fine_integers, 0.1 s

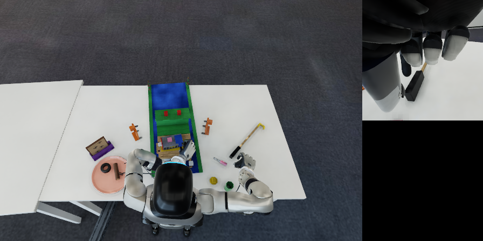R 241 -299 93, 20 34 -92, -87 49 -1, 24, tips -11 -80 124, -13 -116 124, -1 -83 78, 13 -85 73, 29 -88 66. L 307 -40 96, 58 22 -78, 55 -82 18, 29, tips 20 69 134, 19 111 132, 19 80 82, 32 83 74, 44 86 63. Camera -161 -29 1119, 51 1 -86, 5 -100 2
24135,-29893,9338,-14002,23988,2785,2381,-1142,-7960,12391,-1258,-11577,12361,-125,-8251,7802,1313,-8453,7337,2852,-8807,6617,30707,-4000,9634,-27877,-9463,-10260,2925,2013,6892,13392,1860,11097,13240,1949,7996,8237,3215,8258,7442,4426,8563,6309

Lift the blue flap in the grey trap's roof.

22309,-31071,11084,-12940,22616,3792,2836,-1119,-8019,12370,-1245,-11518,12346,-125,-8251,7802,1313,-8452,7340,2852,-8807,6616,30726,-3664,11568,-28166,-9727,-9399,3354,2027,6957,13374,1869,11040,13222,1949,7997,8237,3215,8259,7442,4426,8563,6309
